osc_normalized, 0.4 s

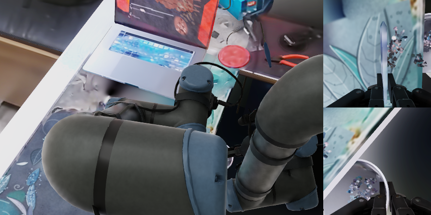R 480 -228 -45, 45 34 -83, 21 -94 -27, 6. L 472 -97 11, 1 2 -100, -55 -83 -2, 10. Camera -106 61 982, 60 -9 -79, -14 -99 0

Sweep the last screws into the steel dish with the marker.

[0.000, 0.000, 0.000, 0.000, 0.000, 0.000, 1.00, -0.026, -0.044, -0.004, 0.000, 0.000, 0.000, 0.78]
